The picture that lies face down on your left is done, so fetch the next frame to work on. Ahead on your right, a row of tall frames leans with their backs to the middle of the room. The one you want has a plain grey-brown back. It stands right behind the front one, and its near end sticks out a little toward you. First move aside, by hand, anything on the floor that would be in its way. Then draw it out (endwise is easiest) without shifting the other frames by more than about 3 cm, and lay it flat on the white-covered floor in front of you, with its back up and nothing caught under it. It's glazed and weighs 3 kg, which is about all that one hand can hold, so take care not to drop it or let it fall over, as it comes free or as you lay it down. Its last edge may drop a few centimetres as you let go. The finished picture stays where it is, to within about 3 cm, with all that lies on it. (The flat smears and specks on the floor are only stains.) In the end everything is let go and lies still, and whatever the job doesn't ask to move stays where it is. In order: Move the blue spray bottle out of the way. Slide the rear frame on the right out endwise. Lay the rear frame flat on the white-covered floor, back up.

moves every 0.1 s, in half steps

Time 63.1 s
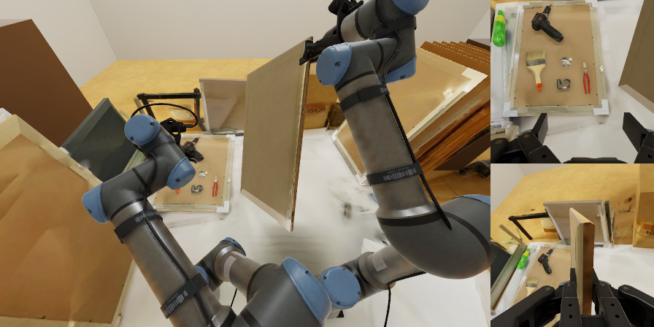C547 R553559426460562568592531525017 L440634379501587549600501495087

R529516503496504505490
R529518503496502505490
R530518501496502505490
R529518503496502505490
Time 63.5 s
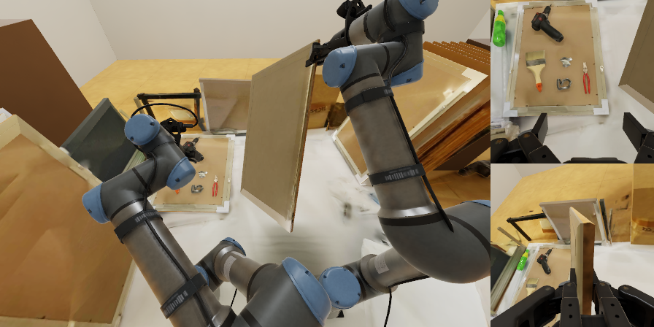C547 R558561426460562567591534523017 L440634379501587549600501495087

R528518500496504505490
R527518502496502505490
R528518500496502505490
R529518503496502505490
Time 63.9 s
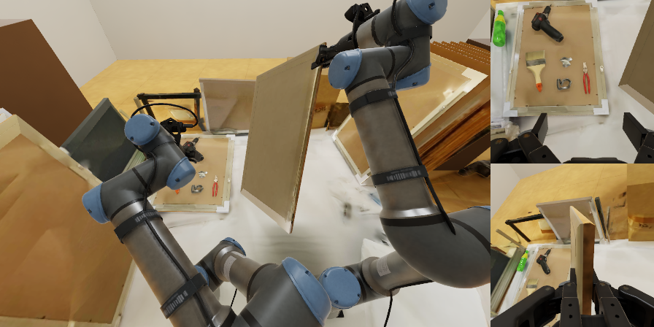C547 R564563425460562567591537521017 L440634379501587549600501495087

R529518503496504505490
R529518503496502505490
R528518500496502505490
R528518500496502505490
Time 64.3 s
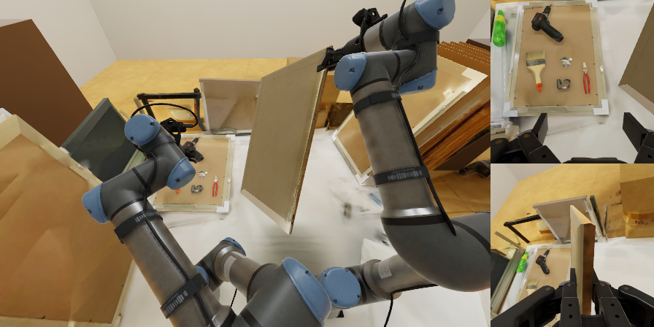C547 R569565425459562567590539518017 L440634379501587549600501495087

R528518500498504506490
R528518500498502506490
R528518500498502506490
R528518500496502505490
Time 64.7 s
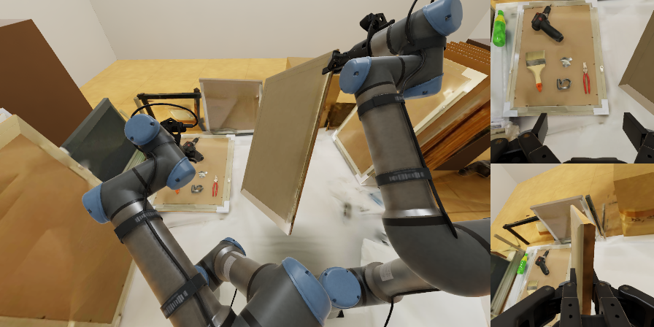C547 R575568425459561567589542516017 L440634379501587549600501495087

R530520501496504505490
R528520500496502505490
R528520500496502505490
R528520500498502506490
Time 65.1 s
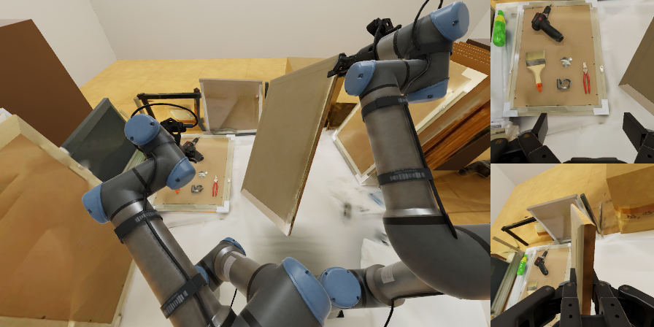C547 R581571424459561567588545513017 L440634379501587549600501495087

R528520500497504507490
R528520500497502507490
R526518499495502507490
R528520500496502505490
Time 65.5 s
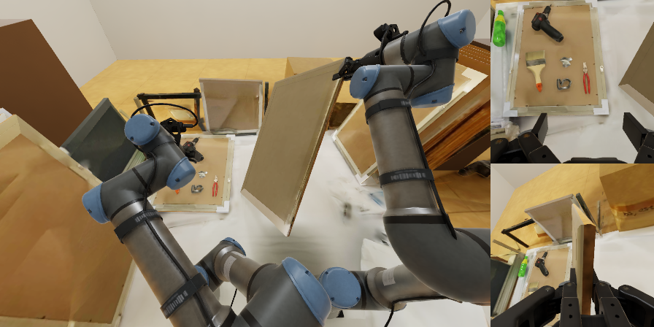C547 R585573424458561567587548511017 L440634379501587549600501495087

R528520500496504505490
R528520500498502506490
R526520499498502506490
R526520499498502506490
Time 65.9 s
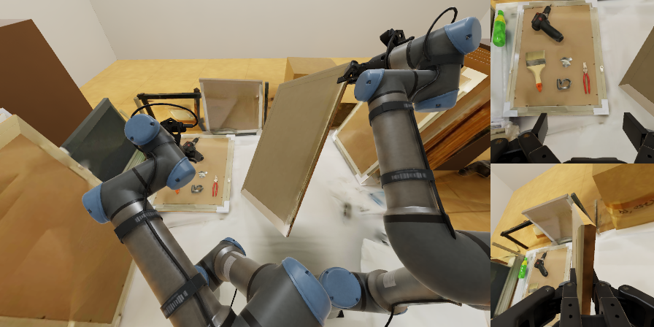C547 R591576424458561568586551508017 L440634379501587549600501495087

R528520500498504506490
R529522498498502506490
R527522498498502506490
R527520498498502506490
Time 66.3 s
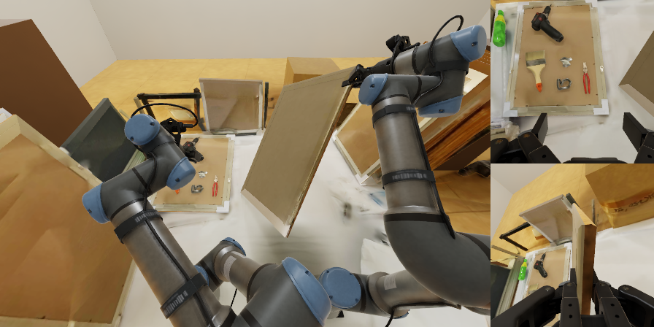C547 R596579423458560568584553506017 L440634379501587549600501495087

R526520499498504506490
R517514500
R517514500499502504490
R518516498498500506490
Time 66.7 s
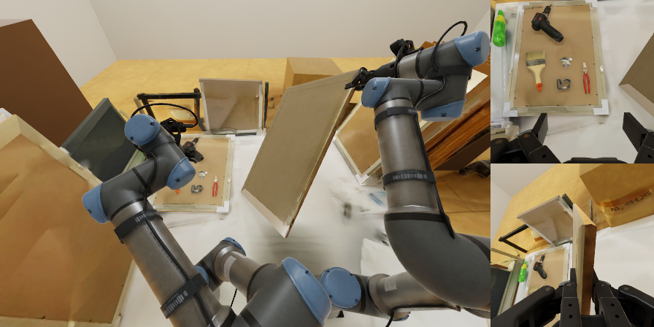C547 R600582422458560568583555503017 L440634379501587549600501495087

R527522498498502506490
R526522499500502506490
R526522499500502506490
R525522497497502507490
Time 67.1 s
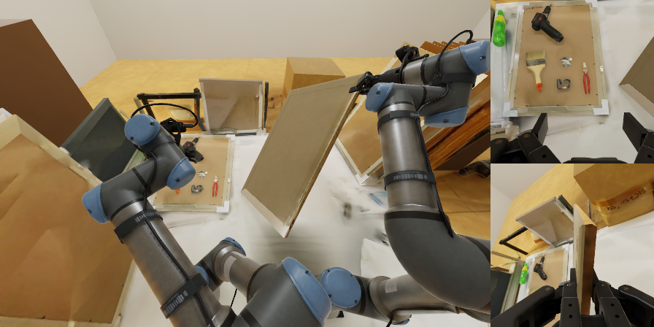C547 R605585422457559569582558502017 L440634379501587549600501495087

R525522497497502507490
R527522498498502506490
R527522498498502506490
R524522499498502506490
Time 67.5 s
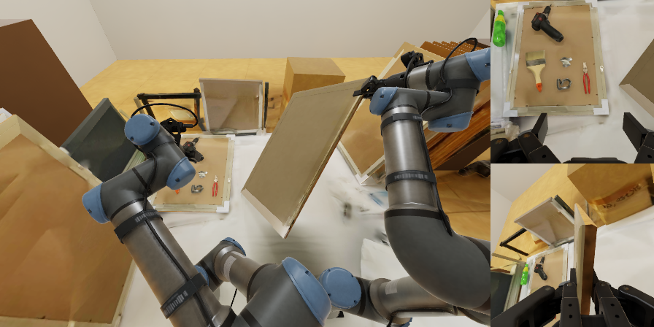C547 R610588421456558569580560500017 L440634379501587549600501495087

R525524497498502506490
R525524497500502506490
R525524497498502506490
R525524497498502506490
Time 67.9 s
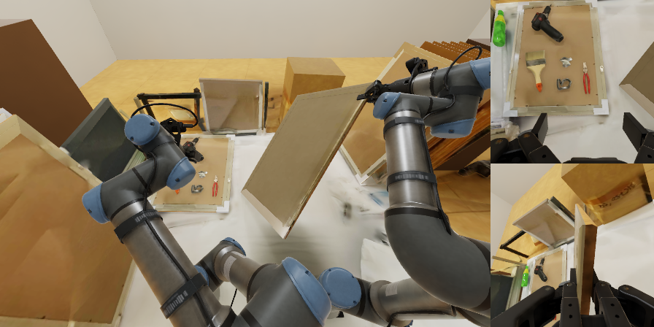C547 R614591420456557569578562498017 L440634379501587549600501495087

R525524497497502507490
R527526498499502508490
R515518500
R515518500
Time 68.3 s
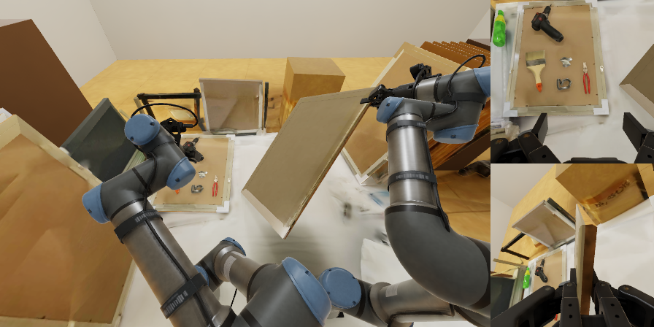C547 R618595419455556570576565496017 L440634379501587549600501495087

R516518498499502504490
R524524494498502506490
R524526494497502507490
R523526496497502507490
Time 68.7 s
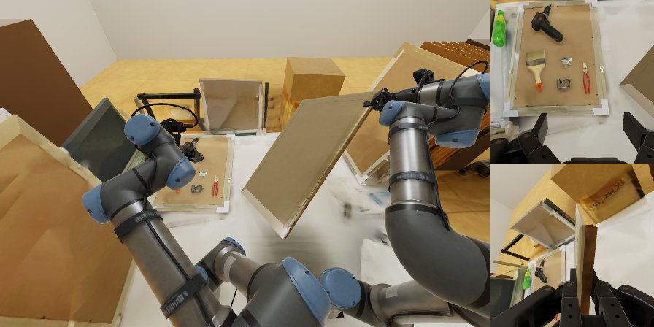C547 R622599418455556570574567494017 L440634379501587549600501495087

R523526496498502506490
R523524496500502506490
R524526494500502506490
R516518498
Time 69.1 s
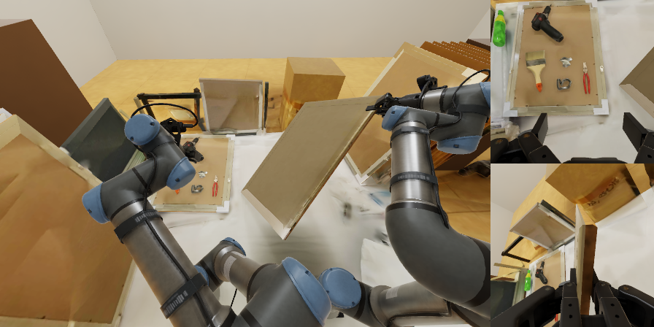C547 R626602417455555570573569493017 L440634379501587549600501495087

R514518497
R514518497498500506490
R522526494498502506490
R522526494499502508490
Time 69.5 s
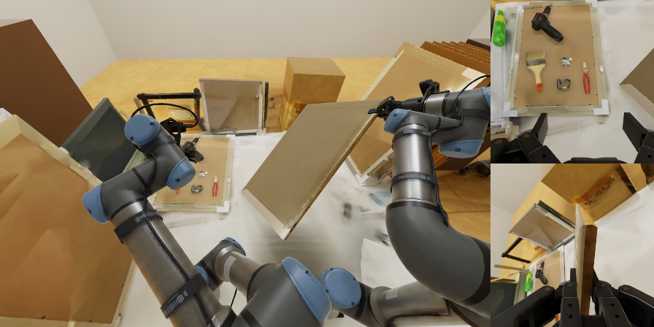C547 R630606416455555571571570491017 L440634379501587549600501495087

R522528494500502506490
R521526495499502508490
R521526495497502507490
R522526494497502507490
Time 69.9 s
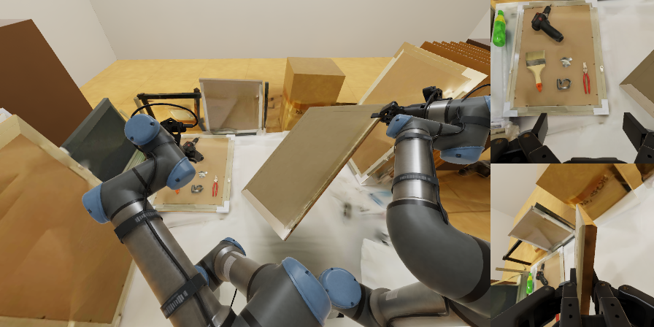C547 R634610414454553571568572489017 L440634379501587549600501495087

R520526493500502506490
R521528491500502506490
R520528493500502506490
R520528493497500507490
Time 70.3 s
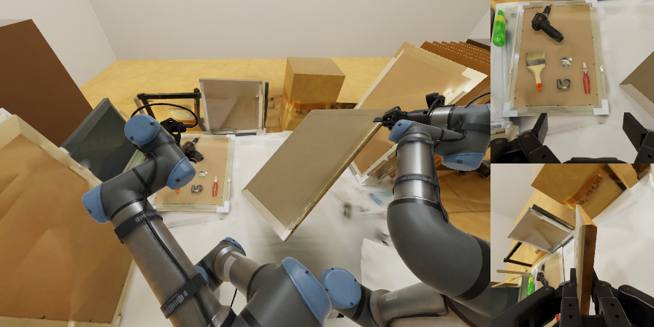C547 R637613413454552572566574488017 L440634379501587549600501495087

R520528493499502508490
R520528493500502506490
R520528493500502506490
R520528493498500506490
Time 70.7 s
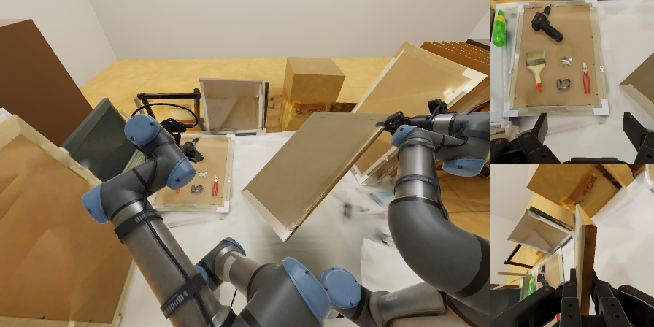C547 R641618411453551572563576487017 L440634379501587549600501495087

R520528493499502508490
R519528490499502508490
R519528490499502508490
R519528490498500506490
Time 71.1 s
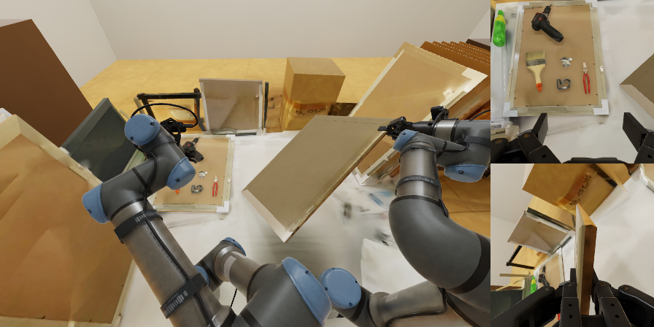C547 R645623409453550572561578485017 L440634379501587549600501495087

R518530492500502506490
R518528492500502506490
R518528492499502508490
R517528490499502508490
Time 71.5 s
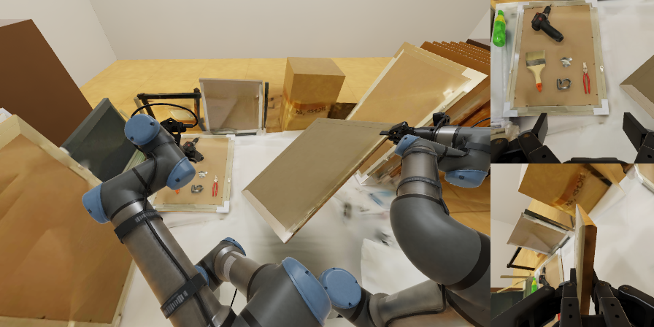C547 R648627407452549573558580484017 L440634379501587549600501495087

R517530490499502508490
R517528490500502506490
R516528491500502506490
R517530490500502506490
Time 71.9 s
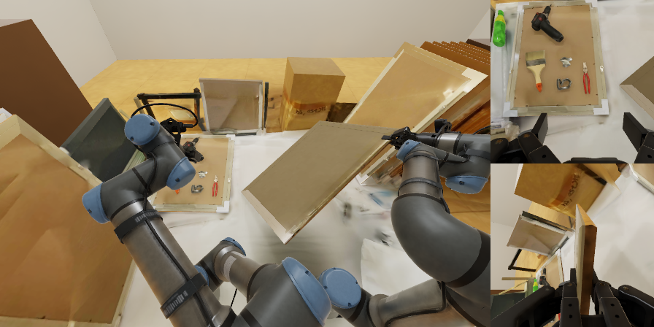C547 R651631406452548573556581483017 L440634379501587549600501495087

R517530490500502506490
R514530491499500508490
R514528491499502508490
R514528491499502508490
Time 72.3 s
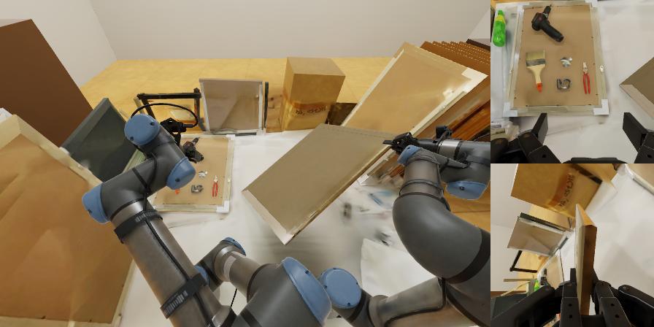C547 R655637403452547574553583481017 L440634379501587549600501495087

R515530489500502506490
R515530489500502506490
R515530489500502506490
R515530489499502508490
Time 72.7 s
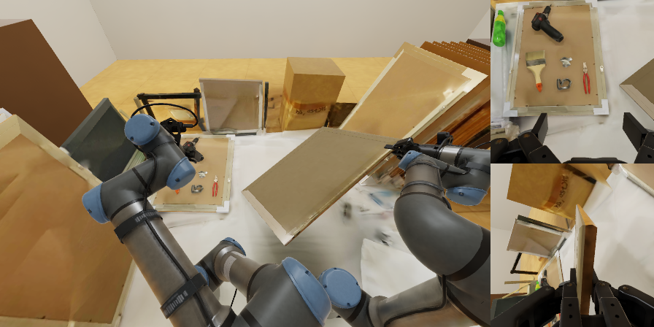C547 R657641402452546575550584480017 L440634379501587549600501495087

R515530489499500508490
R513530488500502506490
R513528488500502506490
R513530488500502506490
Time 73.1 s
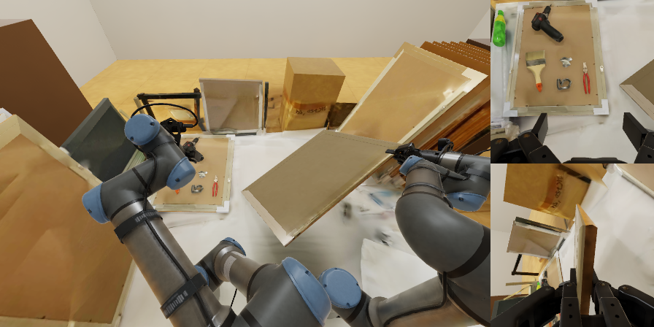C547 R660646399452545575548585479017 L440634379501587549600501495087

R509520495500500506490
R509520493500502506490
R507522492500502506490
R511530487502502507490
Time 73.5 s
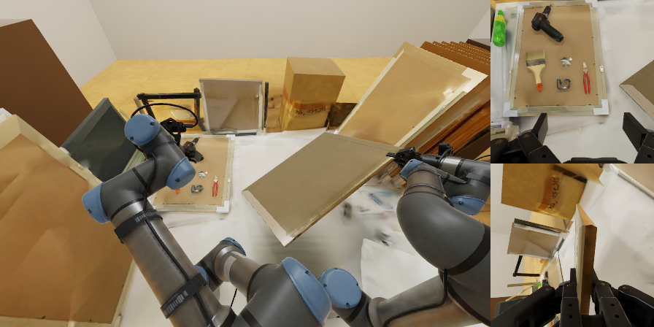C547 R662650397452544575545587478017 L440634379501587549600501495087

R511530487502502507490
R513530488502502507490
R513530488499502508490
R511530487499502508490
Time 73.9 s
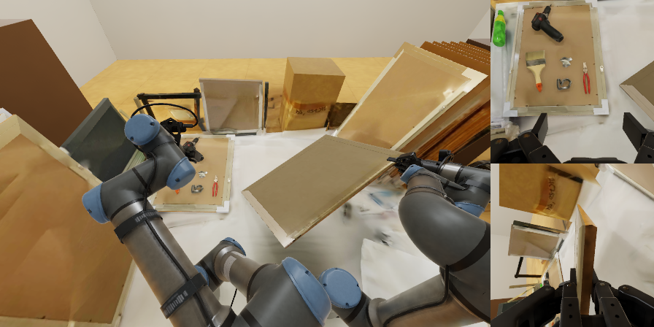C547 R664655395451543576542588477017 L440634379501587549600501495087

R511530487499502508490
R507520492
R507518494
R506520490500500504490
